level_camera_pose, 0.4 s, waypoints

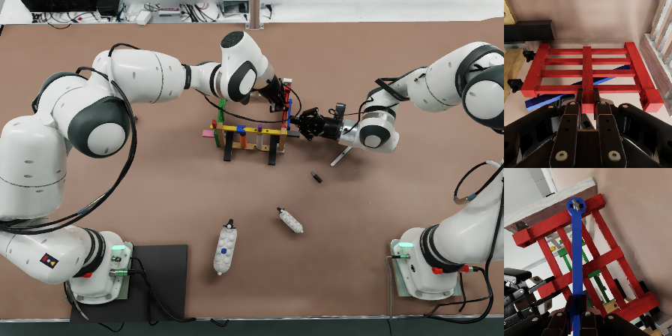R 145 960 537, -93 15 34, -2 89 -45, 11. L 116 934 575, 48 87 -5, 13 -1 99, 15. Camera 1055, 0 94 34, 100 0 0
R536740384407515534498589455011 L529734394548587495513499599015

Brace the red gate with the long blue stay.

R536741384407515535499591458000 L530734393548587494512499599000
